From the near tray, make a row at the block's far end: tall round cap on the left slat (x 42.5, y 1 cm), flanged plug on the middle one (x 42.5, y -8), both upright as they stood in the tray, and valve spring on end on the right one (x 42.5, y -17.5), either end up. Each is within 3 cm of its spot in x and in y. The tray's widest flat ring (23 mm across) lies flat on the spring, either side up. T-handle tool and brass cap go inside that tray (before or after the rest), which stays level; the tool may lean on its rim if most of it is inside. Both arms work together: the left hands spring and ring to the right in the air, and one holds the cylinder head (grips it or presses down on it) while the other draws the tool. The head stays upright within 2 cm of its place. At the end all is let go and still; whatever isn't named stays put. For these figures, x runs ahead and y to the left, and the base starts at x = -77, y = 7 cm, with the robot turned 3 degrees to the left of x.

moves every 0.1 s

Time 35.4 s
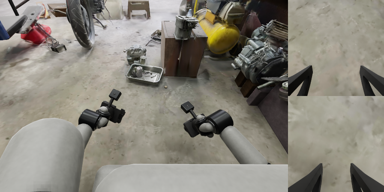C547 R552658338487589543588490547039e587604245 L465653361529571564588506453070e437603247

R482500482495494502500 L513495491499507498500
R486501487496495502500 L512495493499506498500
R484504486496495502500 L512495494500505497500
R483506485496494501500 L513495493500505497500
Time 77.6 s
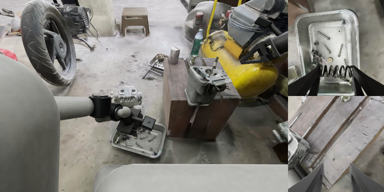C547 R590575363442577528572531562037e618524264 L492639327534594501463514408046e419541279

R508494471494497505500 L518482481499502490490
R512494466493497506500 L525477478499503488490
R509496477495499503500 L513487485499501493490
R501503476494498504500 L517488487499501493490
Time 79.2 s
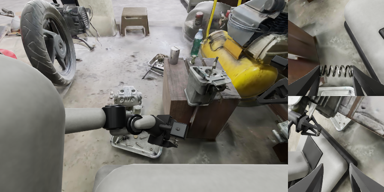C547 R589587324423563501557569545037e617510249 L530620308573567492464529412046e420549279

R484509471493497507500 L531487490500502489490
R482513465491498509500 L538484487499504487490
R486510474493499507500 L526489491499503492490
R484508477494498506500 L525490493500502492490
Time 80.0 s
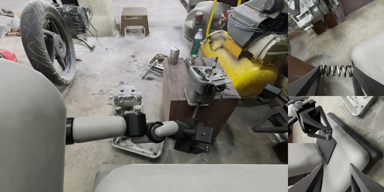C547 R582597305415551490546583532037e616510247 L552611300587546486467537413046e428562283

R483503487497498504500 L518494495500502494490
R482504488497498504500 L518494495500501494490
R484504488497499504500 L515494497500501495490
R486503491498499503500 L512495498501501496490
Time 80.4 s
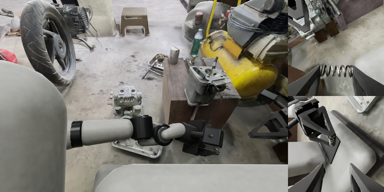C547 R578599301413548487543585529037e616511248 L558609297590540484468538413046e431567283

R487501493499499503500 L509496499501501497490
R489500495 L506498499
R489500496 L505499500500500498490
R488500496 L506498500
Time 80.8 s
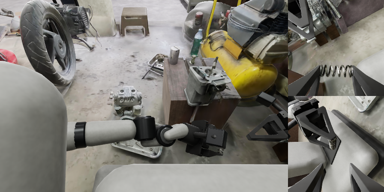C547 R577600300413547487543586528037e617511248 L560608297591538483468539414046e432568284

R486501496 L508496499501500497490
R486501495 L508497499501501497490
R488500496 L505499499
R490498497 L502500501
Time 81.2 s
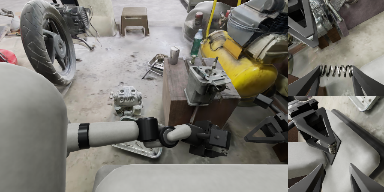C547 R576601299413547487543586528037e617512248 L562607296592535483469540414046e433570284

R492498498 L501499501
R492497498
R492497498
R494498499
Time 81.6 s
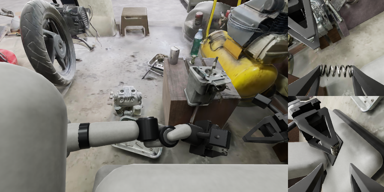C547 R574601299412546487541586529037e617512248 L562607296592535483469540414046e434570284

R497499500
hold
hold
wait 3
R497502499
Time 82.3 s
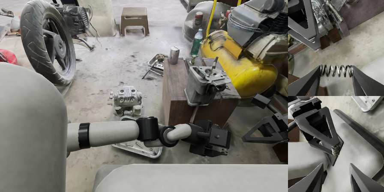C547 R573601299412546486541587529037e617512248 L563607296592535483469541414046e434570284

R493505498
R484509495
R479512494
R482509495
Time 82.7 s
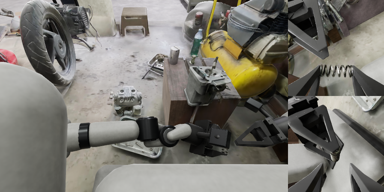C547 R568604297412546486541586528037e617513248 L563607296592535483469541414046e434570284

R487507497
R488507497
R487506496
R489505497
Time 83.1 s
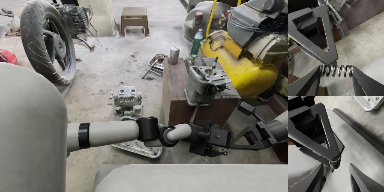C547 R564607296412546486541586528037e617515249 L563607296592535483469541414046e434570284

R492504499
R493503499
R493504498
R493504498
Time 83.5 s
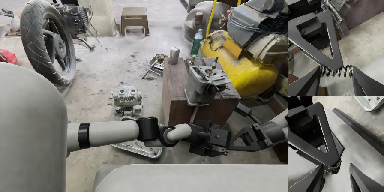C547 R561608296413547487542586529037e618516249 L563607296592535483469541414046e434570284

R492504498
R495502499500500501472
R497500500500500501472
R499500500500500500484
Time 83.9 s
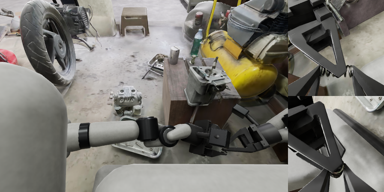C547 R559609296412546487541587529018e618517250 L562607297592535483469541414046e434570284

R501501500500500500493
R501501500500500500493
R501501500500499500492
hold
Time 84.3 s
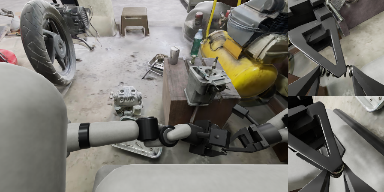C547 R559609296412546487541587529018e618517250 L562607297592535483469541414046e434570284

hold
hold
hold
L500500500500500500515
L500500500500500500515
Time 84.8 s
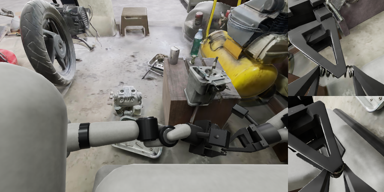C547 R559609296412546486540587529018e618517250 L562608297592536484469541414052e434570284

L500500499500500500512
R502500500
R502500499
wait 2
R504498499 L495498501
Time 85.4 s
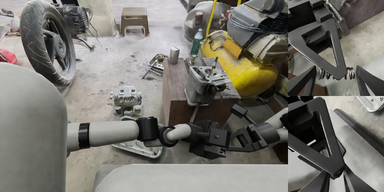C547 R559609296412545486540587529018e618517250 L562607297592535483469541414059e433569284

R507496497 L491497501
R515490500501501499490 L479496505500499502500
R521485503503502498490 L468498510500498504500
R524482513506502496490 L462502514500498508500
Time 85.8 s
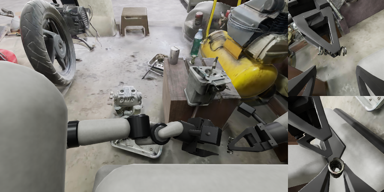C547 R564606295413547488542586530018e617513248 L555606298591538485469540414059e428564282

R524481520508503495490 L462509515500499511500
R521483521508503496490 L466509514501499510500
R523483526509504495490 L468511514501498511474
R523483530509504495490 L468513514500498512474
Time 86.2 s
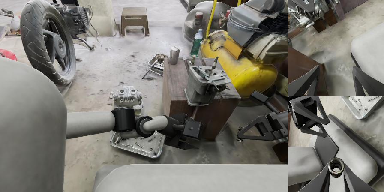C547 R571600303416553495548579537018e615509245 L542610303586550486465536414040e422555280

R522482533510504494490 L467514515500497513485
R517488523507503496490 L476511512500498510500
R515487523507503497490 L477510511500498510500
R518485528509505495490 L473512512500498511500
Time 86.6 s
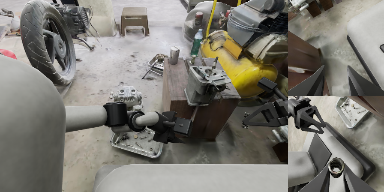C547 R577595312418558503553573543018e615507245 L533614308578562488462532413032e420549279

R520481535511505494490 L467515515501497513500
R515486525508503496490 L476511511500498510500
R515487524507504496490 L475511511500498510500
R513485529509504495490 L470514513500498512500
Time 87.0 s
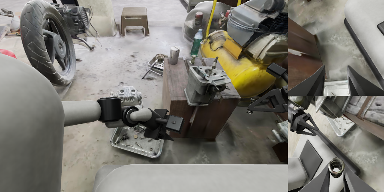C547 R582590320422562511559566548018e615506244 L525617311571570490460528413032e418545278

R516481535511504494490 L463518517501497514500
R512485526508503496490 L474512512501498510500
R510486525507504497490 L475512511501498510500
R511484530508504496490 L471514512500498512500
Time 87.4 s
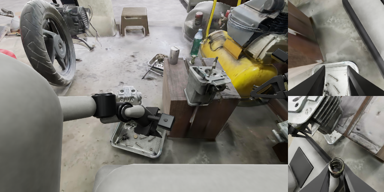C547 R587584332427565522565555553018e615506245 L514622317559580493458523412032e418541277

R514481536510504495490 L464518515500498514500
R510484526508503496490 L474513510500498510500
R507490526507504496490 L477513513500498510500
R506489533509504495490 L476516517500498513500
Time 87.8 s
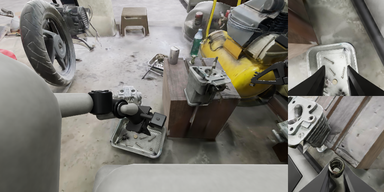C547 R590579343433567532570544556018e616508248 L504628322547588495458517411032e418540278

R506487539511504495490 L473518523501497515500
R503490540511504495490 L484516524501498513500
R500495540510505495490 L488517527501499513500
R497498540510504495490 L490517530501499514500
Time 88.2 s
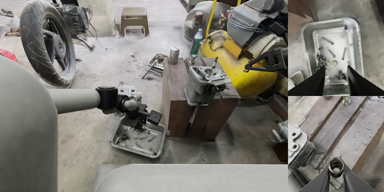C547 R590576356438566543575533557018e617513252 L497634330531595496458511410032e421541282

R498498527507502497490 L495509520501499509500
R499500527507503496490 L498509521501499508500
R499501533508504495490 L496514527500498510500
R496500541510504495490 L495517534501497512500
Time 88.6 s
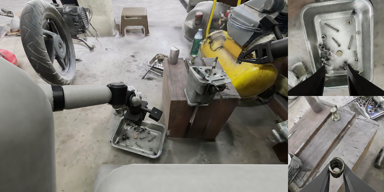C547 R588575370445564553579520557018e618520259 L494641341516599498459504409032e429546290

R496501528507502497490 L499509523501499508500
R497504527507503497490 L500514517501499507500
R498504533508504496490 L496520519501499508500
R498503537509504496490 L496524520500498508500
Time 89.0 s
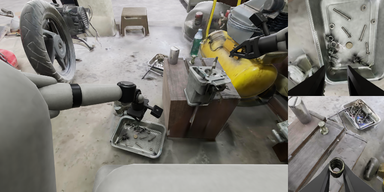C547 R587575380450562561582510556018e617526265 L493646348506600500459503409032e435550295

R495504524506502498490 L500517510499499505500
R499506517504502498490e498518510 L501515506
R502506516504503498490e498517509 L498516504
R503508514503503498490 L497518504500499502500
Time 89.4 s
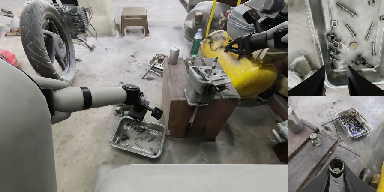C547 R585575389454558567583502555018e616533271 L493653351500600499461499408032e440555297

R500511510502502499490 L500515503
R502509509 L502511503
R503506507 L500508502
R503505505501501499490 L499507503
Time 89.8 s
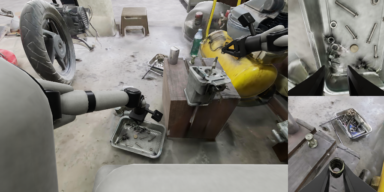C547 R585578392455557568584501555018e615536273 L493658351499600498461498408032e442558297

R503506504 L499507503
R503507504 L499507503
R504509503 L499508502
R504506502 L500505503
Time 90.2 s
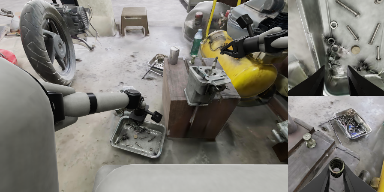C547 R585580393455557569584500555018e615538274 L493660351499600498461498408032e443559297

R504504501 L500502502
R503503501 L500500503
R503503501 L499500503
R503503501 L499500503
R504502501 L499500503
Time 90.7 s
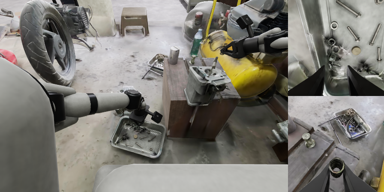C547 R585580393455557569584500555018e614538274 L493661352500600499461499408032e443559297

R503502500
hold
hold
hold
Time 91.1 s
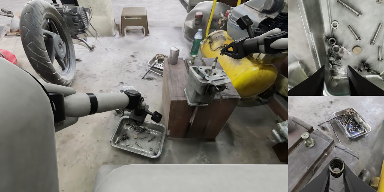C547 R585581393455557569584500554018e614538274 L493661352500600499461499408032e444560297

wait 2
R499503502 L500504500
R498506504 L499509499
R494514508 L499517498
R490519511501500500490 L499523498
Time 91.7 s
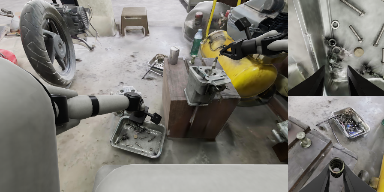C547 R585584395457557570584499553018e613540276 L492665352499600500461499408032e445562297

R488523510 L500524498
R489521508 L502521497
R493517508 L503517498
R495509506 L502511499
